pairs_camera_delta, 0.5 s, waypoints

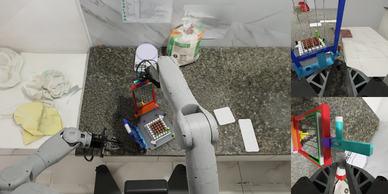R 8 -107 1136, -26 2 96, -41 -91 -9, 16. L -123 245 1141, 92 21 34, -2 88 -47, 18. Camera 1236, 2 -47 -88

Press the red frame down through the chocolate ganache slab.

R: position x=+30 y=+42 z=-32 rotation rx=-3.1 ry=+1.8 rz=-1.0 grip=-16 | L: position x=+0 y=+0 z=+0 rotation rx=+0.1 ry=+0.0 rz=-0.1 grip=+1
